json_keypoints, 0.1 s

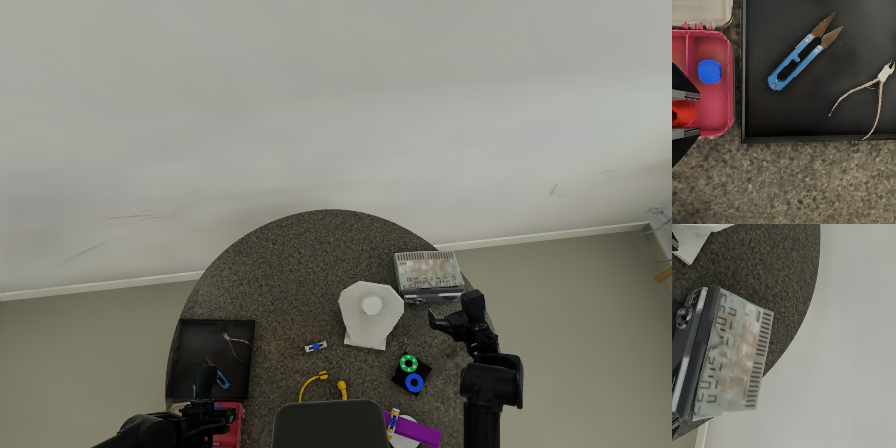R 462 -330 171, 78 22 -58, 27 -96 0, 107. L 216 258 83, 25 -15 -96, -5 -99 14, 22. Camera 48 -6 1388, 48 -3 -88, -4 -100 1
{"right": {"points": [367.4, -356.5, 240.3, 444.2, -268.9, 170.8, 478.8, -390.6, 170.9]}, "left": {"points": [186.4, 275.0, 198.2, 215.3, 236.9, 86.2, 217.4, 278.2, 80.5]}}

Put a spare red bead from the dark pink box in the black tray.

{"left": {"points": [165.0, 256.9, 190.6, 210.5, 231.5, 82.1, 211.5, 251.3, 79.7]}}
